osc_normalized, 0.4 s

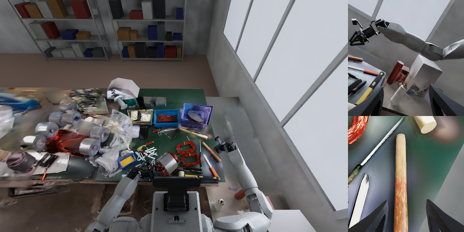R 670 -391 112, 48 30 -82, 54 -84 1, 46. L 380 85 274, 7 -99 13, -87 0 49, 56. Camera -41 15 1332, 67 0 -74, 0 -100 1

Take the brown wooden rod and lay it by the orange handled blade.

[-0.026, 0.027, -0.037, -0.003, 0.003, 0.001, -0.02, 0.000, 0.000, 0.000, 0.000, 0.000, 0.000, -0.25]
